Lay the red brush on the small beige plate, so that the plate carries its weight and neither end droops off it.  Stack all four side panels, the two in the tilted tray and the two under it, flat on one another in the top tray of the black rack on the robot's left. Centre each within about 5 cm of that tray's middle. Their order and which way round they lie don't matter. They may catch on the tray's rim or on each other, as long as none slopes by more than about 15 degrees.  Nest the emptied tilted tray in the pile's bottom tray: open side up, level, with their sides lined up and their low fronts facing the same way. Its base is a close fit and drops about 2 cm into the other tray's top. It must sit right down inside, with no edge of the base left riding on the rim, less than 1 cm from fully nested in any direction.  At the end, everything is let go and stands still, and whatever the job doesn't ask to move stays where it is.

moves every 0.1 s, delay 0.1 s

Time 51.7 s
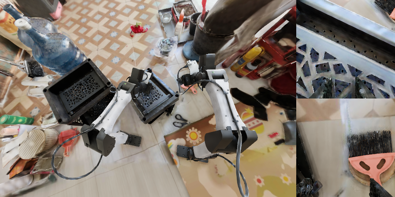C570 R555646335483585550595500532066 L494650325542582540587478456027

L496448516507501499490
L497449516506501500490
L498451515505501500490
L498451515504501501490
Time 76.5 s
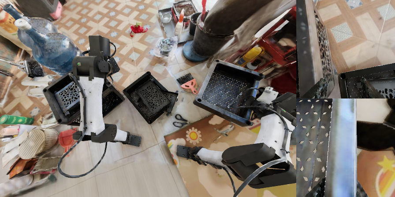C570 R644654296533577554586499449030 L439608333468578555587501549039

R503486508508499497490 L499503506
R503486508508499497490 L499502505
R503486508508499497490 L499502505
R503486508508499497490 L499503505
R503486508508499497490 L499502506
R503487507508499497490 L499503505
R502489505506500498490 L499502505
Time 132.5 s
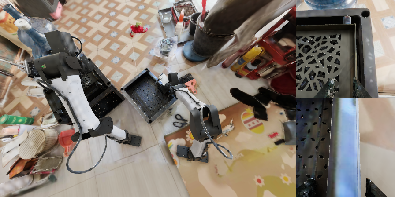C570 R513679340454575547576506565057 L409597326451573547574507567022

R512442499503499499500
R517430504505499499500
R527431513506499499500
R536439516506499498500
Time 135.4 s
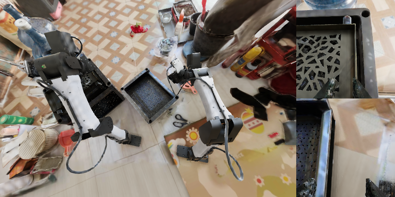C570 R531647343453573549576505565057 L409597326451573547574507567022

done
